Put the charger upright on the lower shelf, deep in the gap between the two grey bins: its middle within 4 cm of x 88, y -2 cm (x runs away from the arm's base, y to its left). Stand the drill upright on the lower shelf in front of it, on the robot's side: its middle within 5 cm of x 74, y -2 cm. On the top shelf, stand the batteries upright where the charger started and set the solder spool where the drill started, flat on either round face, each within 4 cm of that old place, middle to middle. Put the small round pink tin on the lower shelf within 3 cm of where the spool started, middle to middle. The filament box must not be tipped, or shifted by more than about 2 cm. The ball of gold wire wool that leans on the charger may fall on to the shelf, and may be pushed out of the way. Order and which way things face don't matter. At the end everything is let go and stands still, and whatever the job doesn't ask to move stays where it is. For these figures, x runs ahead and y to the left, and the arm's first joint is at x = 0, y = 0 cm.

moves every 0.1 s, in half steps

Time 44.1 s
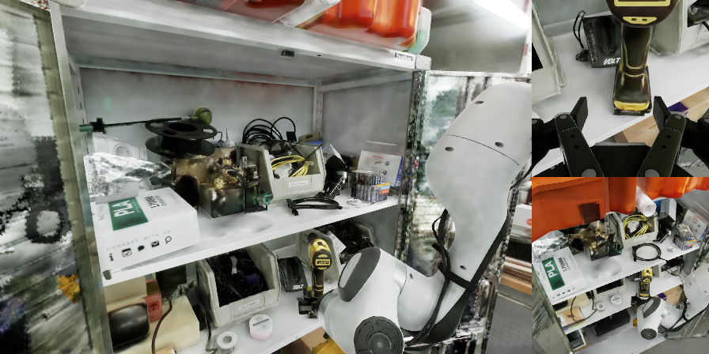C513 R533622402494549587600501506070e605494329

R414486475466470497500
R407488481466468493500
R403490485466466493500
R399494486471462492500
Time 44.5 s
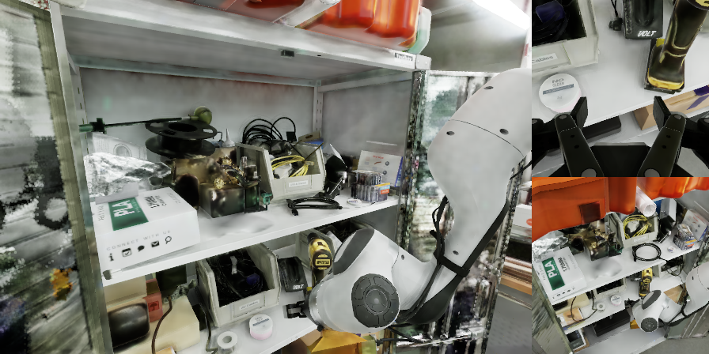C513 R522623395483566573598501522070e606492328

R397500488475458492500
R398506490481452493495
R396514492484450495495
R398522494490448495500
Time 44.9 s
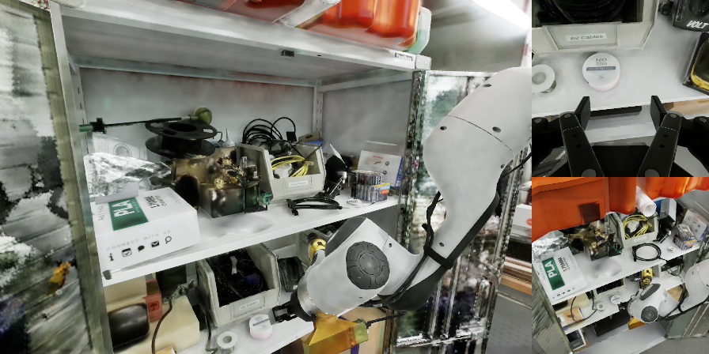C513 R510622389470576558590501544065e606493329

R402528497496446498500
R406532499500446500500
R411534503504446500500
R433528513506460502500
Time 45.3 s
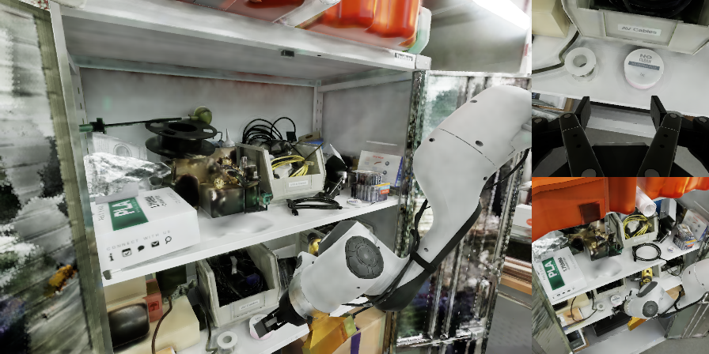C513 R500625383457578546575503566065e605499333

R439526517510462505500
R443522518512464505500
R445520518512466505500
R452518520510474505500
